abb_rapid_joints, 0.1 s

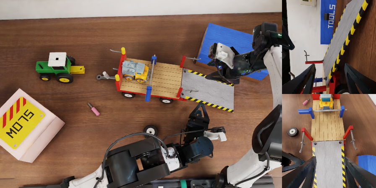R joints -13 106 92 -75 -43 -88, 369 -219 196, 17 67 -72, 97 -25 0, 49. L joints -75 131 61 56 -53 74, 269 -198 85, 93 -34 -16, -18 -3 -98, 52. Camera 23 28 898, 36 -2 -93, -4 -100 0
T_ROB_R: MoveAbsJ [-13.0,106.1,92.4,-74.9,-43.3,-88.4], vmax, fine, tool0;
T_ROB_R: g_MoveTo 48.8;
T_ROB_L: MoveAbsJ [-74.6,131.3,61.3,55.7,-52.9,74.1], vmax, fine, tool0;
T_ROB_L: g_MoveTo 51.8;

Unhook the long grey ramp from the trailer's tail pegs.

T_ROB_R: MoveAbsJ [-13.0,106.2,92.5,-75.1,-43.0,-88.2], vmax, fine, tool0;
T_ROB_R: g_MoveTo 49.5;
T_ROB_L: MoveAbsJ [-76.2,138.9,68.4,60.4,-61.0,84.4], vmax, fine, tool0;
T_ROB_L: g_MoveTo 51.6;
